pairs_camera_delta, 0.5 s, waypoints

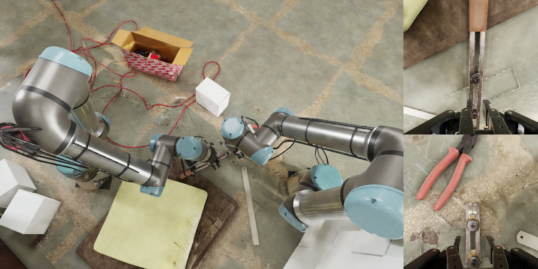R 147 64 1114, 14 29 95, 46 83 -33, 42. L 62 97 1082, 35 17 92, -46 -83 33, 20. Camera 1099, 1 -38 -93

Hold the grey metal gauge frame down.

R: position x=-1 y=+5 z=+14 grip=-1 | L: position x=+2 y=+4 z=+13 rotation rx=+0.1 ry=+0.1 rz=+0.1 grip=-20
